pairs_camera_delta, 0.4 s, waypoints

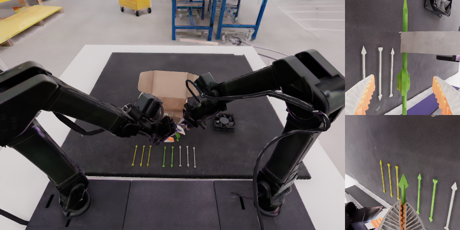R 26 47 709, -69 51 51, 73 53 44, 2. L 15 77 683, 70 28 66, 68 -53 -51, 53. Camera 629, 0 -72 -69

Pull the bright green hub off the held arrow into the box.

R: position x=+0 y=+0 z=+0 rotation rx=+0.1 ry=-0.1 rz=-0.1 grip=-2 | L: position x=+0 y=-1 z=+0 rotation rx=+0.0 ry=+0.0 rz=-0.1 grip=-39
